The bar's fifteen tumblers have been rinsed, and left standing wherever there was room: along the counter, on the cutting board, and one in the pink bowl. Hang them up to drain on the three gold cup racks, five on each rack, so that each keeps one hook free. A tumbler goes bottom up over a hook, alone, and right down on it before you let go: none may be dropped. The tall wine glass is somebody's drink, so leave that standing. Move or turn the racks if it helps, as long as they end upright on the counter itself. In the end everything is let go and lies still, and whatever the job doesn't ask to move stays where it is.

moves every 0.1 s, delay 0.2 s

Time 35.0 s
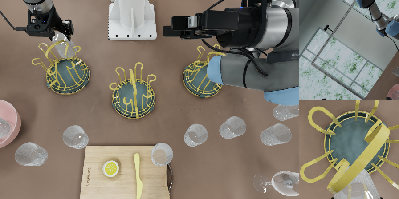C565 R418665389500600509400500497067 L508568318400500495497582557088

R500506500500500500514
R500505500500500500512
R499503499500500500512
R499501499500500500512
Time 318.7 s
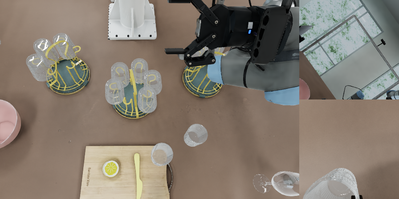C565 R332673389519598500473505404007 L508569318400501495497418557088

R589411421490504477493
R565429441492503483493
R569407436490502481493
R564399441489500482493
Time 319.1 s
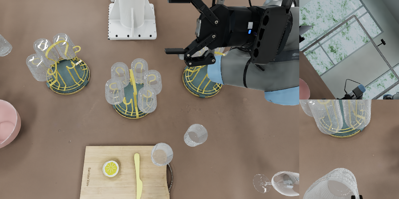C565 R351657373535593493471504404007 L508569318400501495497418557088

R549418455491500486493
R538430465493499489493
R523455479495500493493
R513472488497500496493
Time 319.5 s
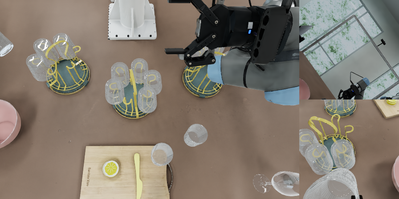C565 R366635360548586485471500404007 L508569318400501495497418557088

R507485494
R503493497
R502497499
hold
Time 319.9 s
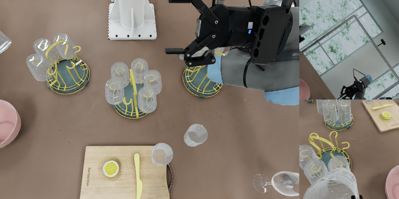C565 R368630357550585483471499404007 L508569318400501495497418557088

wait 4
R501500497
R506501489499499499493
R515501476497499496493
R526502461495498494493
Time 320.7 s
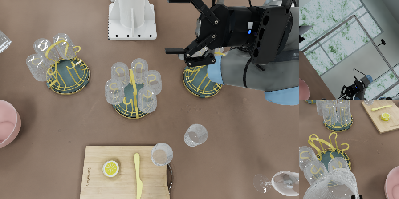C565 R369629357550585483471498404007 L508569318400501495497418557088

R540500445492497490493
R554497432491497487493
R570492421489496483493
R586486414489495480493
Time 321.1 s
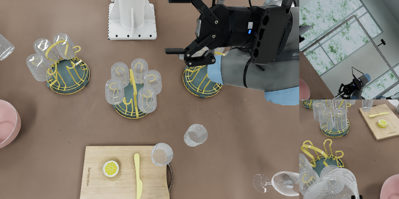C565 R376629347556581480472495404007 L508569318400501495497418557088

R601477412489493476493
R582480433492494481493
R593472436493493479493
R603463440494492476493
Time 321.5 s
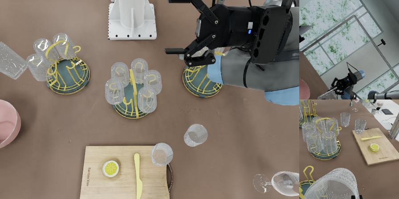C565 R397626326569568476475491404007 L508569318400501495497418557088

R620452441495490472493
R598459455496491477493
R606451461498489475493
R610443470499488474493
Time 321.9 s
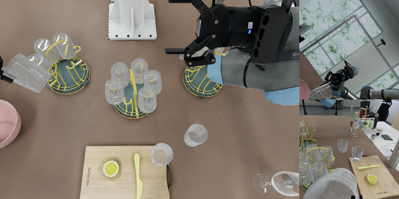C565 R421617312583551478480491403007 L508568318400501495497418557088

R588454479500490480493
R595445484501488478493
R598439491502486477493
R603432497503484475493
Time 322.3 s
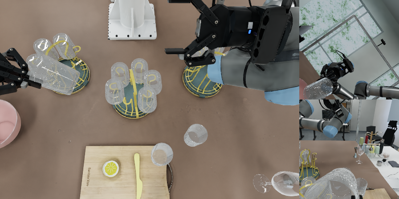C565 R447603305594532487488494401007 L508568318400501495497418557088

R602428504504483475493
R594430510504483477493
R580436514504484480493
R564447514504486484493
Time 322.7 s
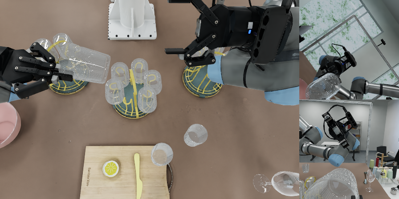C565 R469589305599515499499497400007 L508568318400501495497418557088

R546461512503489488493
R529475508502493493493
R517486505501496496493
R509493503
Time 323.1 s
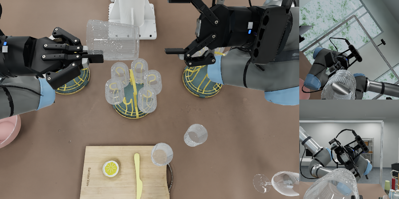C565 R484576308599501510510500401007 L508568318400501495497418557088

R505497502
R503499501
R502499500
hold
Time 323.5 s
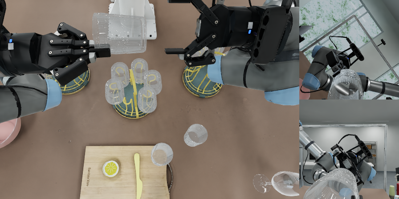C565 R485575309599500511511500401007 L508568318400501495497418557088

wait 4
L496503500
L491507500
L486511500
L482514501
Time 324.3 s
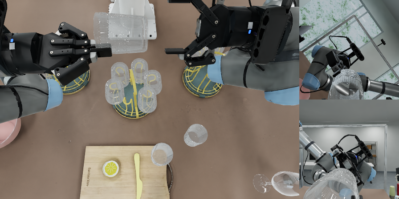C565 R486574309599500511511500401007 L508569318400500495496418557088

L480516501
L480516501
L484513501
L483509501
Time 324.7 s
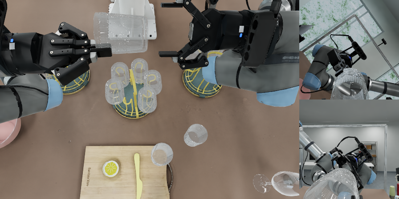C565 R486574309599500511511500401007 L504572318400500495496418557088

L482506501
L482504500
L482502500
L484502500500500500460
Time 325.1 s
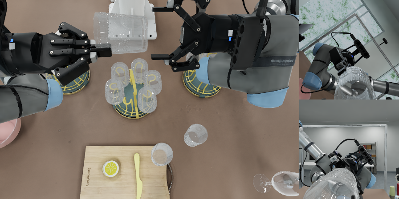C565 R486574309599500511511500401007 L500574318400501495496418557088

L486501500500500500460
L489501501500500500460
L492501501
L494501501500500500460
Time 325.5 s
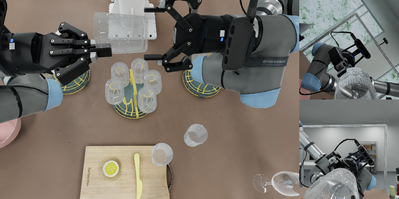C565 R486574309599500511511500401007 L497574318400500494496418557070

L494501501500500500460
R501499500500500500536 L495500501500500500460
R501499501500500500536 L496500501500500500460
R501498501500500500536 L497499501
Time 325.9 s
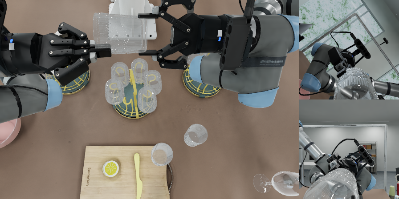C565 R485575309599500511511500401007 L496574318400500494496418557067

R501497501500500500536 L497498501
R501498500500500500528 L504498502
R501498500500500500513 L510498502
L516498502
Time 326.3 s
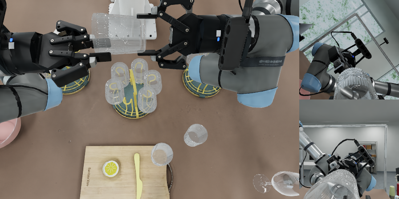C565 R485574309599500511511500401044 L496574318400501494496418557067

L520498501
L521498501
R500498500 L519499501
R500495500505501500511 L518497500500497493490
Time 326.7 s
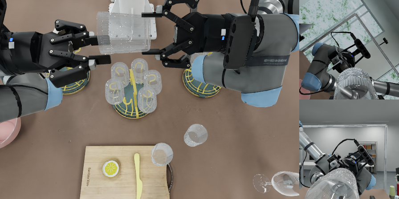C565 R485574309599500511511500401044 L499573318400501494496418557067

R500493500510502501511 L517495500501494485490
R500491499514502501522 L516493499501490478490
R499491499517503501522 L516491500501488474490
R498491498518504501526 L516490500501487471490
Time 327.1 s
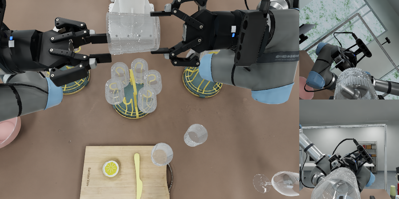C565 R486573309599500511511505401051 L503573318401508491489418557067

R498491499519504501522 L516490501502487470490
R498491499520504502526 L516490501502486469490
R498491499520504502522 L517490501502486469490
R499493499515503501515 L514493502501490477490
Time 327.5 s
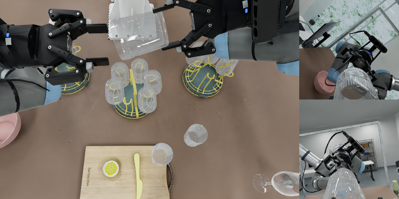C565 R486570309600500508508520402072 L506570318407532481463424553067

R499496499510502501511 L511495502501493484490
R499498499506501500500 L507498502501496491490
R498500499503501500500 L504499501500498496490
R498500499 L502500501
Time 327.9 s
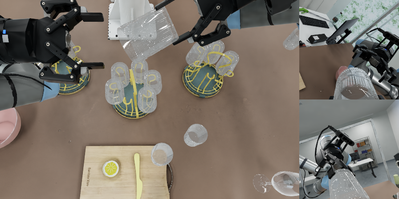C565 R486568309600500506506532405087 L509568318417549474445432548067

R498501499
R498501499
hold
hold
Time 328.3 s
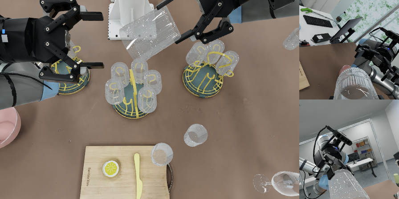C565 R486568309600500505505533406087 L510568318417550473444433548067

hold
hold
hold
hold
hold
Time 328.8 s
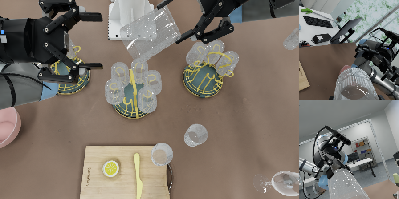C565 R485568309600500505505533406087 L510568319417549473444433548067

hold
L500501500502499500490
L501505501505497499490
L502510502511493499490
L503518503518487499490
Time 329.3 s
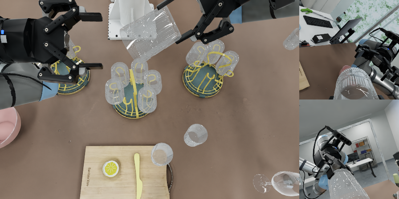C565 R485568309600500505505533406087 L510568318417549473444432547067

L505526506525482499490
L508534508531476499490
L512541511536470498490
L517548515541465497490
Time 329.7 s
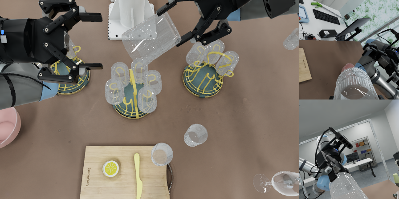C565 R485568309600500505505533406087 L511574319422556472438425524067

L522554520544460497490
L528560525547456496490
L534563531548452495490
L540566537548448493490
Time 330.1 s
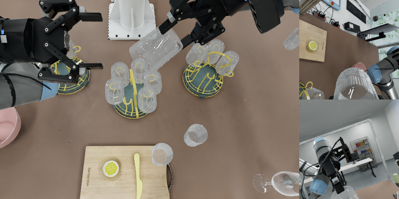C565 R485568309600500505505533406087 L516587323433568471436427476067

L545566543547446492490
L551565548545444490490
L556563553542443489490
L559559557539443487490
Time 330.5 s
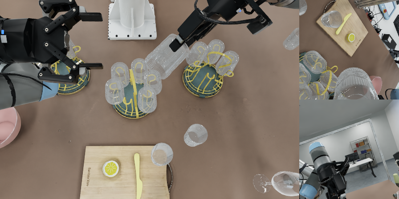C565 R485568309600500505505533406087 L524601331447581474452446431067

L562554560536445486490
L563548562532447485490
L562542561528451484490
L559535559524455484490
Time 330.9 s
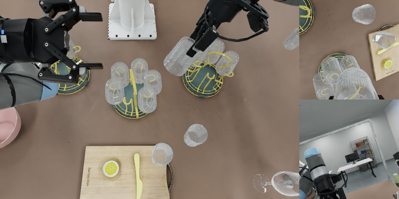C565 R485568309600500505505533406087 L538615345467593483488478403067

L554528554520460485490
L547522548516466486490
L539516539512472489490
L529511529509480491490
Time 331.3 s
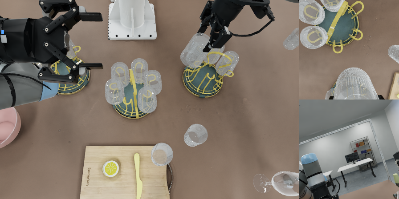C565 R485568309600500505505533406087 L552623358484598493523497403067

L519507519505487494490
L511503511503493497490
L505501506502497498490
L502500504
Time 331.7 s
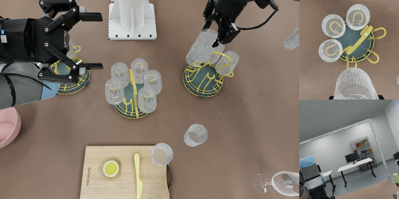C565 R485568309600500505505533406087 L559626365491600498539501408067

L501500502
hold
hold
hold
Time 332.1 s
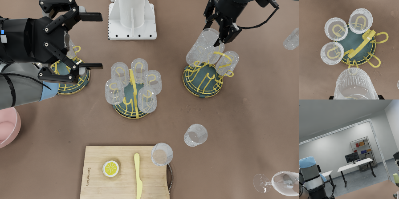C565 R485568309600500505505533406087 L559626365492600499540502408067

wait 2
L500506500
L501512501
L502518501
L503523501
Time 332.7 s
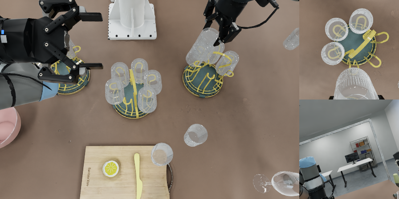C565 R485568309600500505505533406087 L559626366492600499539502408067

L502519500
L502520500
L501520499
L501522499
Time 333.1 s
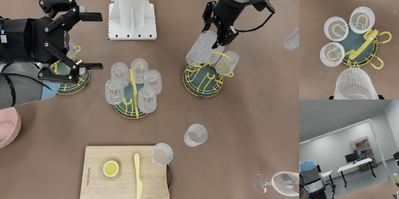C565 R485568309600500505505533406087 L559631366492600499539502408067

L501524499
L501525499
L501526500
L501526500
